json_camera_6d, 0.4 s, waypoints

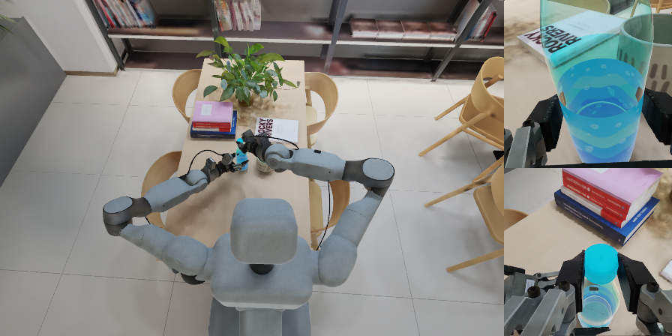R -57 -125 1301, -49 -26 83, 79 -53 30, 29. L -44 -54 1427, 69 -36 63, 68 63 -38, 58. Camera 1271, -2 -51 -86
{"right": {"position": [-0.057, -0.125, 1.301], "rotation": [-0.360, -0.808, -0.467, 0.793, -0.529, 0.302], "gripper": 0.029}, "left": {"position": [-0.044, -0.054, 1.427], "rotation": [0.261, -0.691, -0.674, 0.677, 0.629, -0.382], "gripper": 0.058}}

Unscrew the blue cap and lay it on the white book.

{"right": {"position": [-0.055, -0.126, 1.301], "rotation": [-0.500, -0.671, -0.547, 0.522, -0.738, 0.428], "gripper": 0.000}, "left": {"position": [-0.043, -0.054, 1.427], "rotation": [0.262, -0.690, -0.675, 0.677, 0.630, -0.381], "gripper": 0.017}}
